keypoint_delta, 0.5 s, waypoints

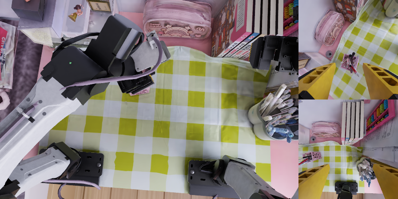R 280 482 203, 2 88 47, 100 2 -7, 94. L -19 581 212, 41 85 34, 43 15 -89, 61. Camera 801, 0 98 21, 100 0 0

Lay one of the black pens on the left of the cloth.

L503520505502499497507499499
